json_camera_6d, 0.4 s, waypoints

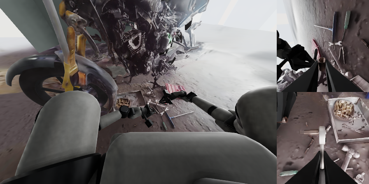R 194 92 692, -81 48 34, -13 -71 69, 7. L 121 159 609, 83 18 53, -49 69 53, 14. Base. Camera 750, 0 -70 -71
{"right": {"position": [0.194, 0.092, 0.692], "rotation": [-0.576, -0.509, -0.640, -0.133, -0.714, 0.687], "gripper": 0.007}, "left": {"position": [0.121, 0.159, 0.609], "rotation": [0.264, 0.701, -0.663, -0.491, 0.689, 0.533], "gripper": 0.014}, "base": [0.000, 0.000, 0.000]}

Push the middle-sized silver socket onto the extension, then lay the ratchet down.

{"right": {"position": [0.191, 0.092, 0.693], "rotation": [-0.578, -0.509, -0.638, -0.137, -0.710, 0.691], "gripper": 0.000}, "left": {"position": [0.140, 0.148, 0.613], "rotation": [0.235, 0.717, -0.657, -0.468, 0.675, 0.570], "gripper": 0.000}, "base": [0.000, 0.000, 0.000]}
